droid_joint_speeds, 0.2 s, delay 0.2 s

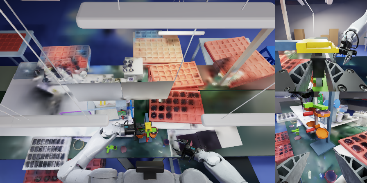R joints -19 22 -32 -124 47 -23 29, 232 -207 200, 46 78 -42, 86 -51 0, 50. L joints 82 -38 -57 -115 -45 1 -45, 310 -22 296, 10 -99 -4, -99 -10 -1, 20. Camera 30 56 1284, 49 0 -87, 1 -100 1

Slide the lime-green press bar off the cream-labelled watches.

[0.35, -0.96, 0.47, 0.49, 0.37, 0.42, 0.80, 0.47, 0.01, 0.04, -0.02, -0.02, -0.01, 0.03, 0.00, 0.42]
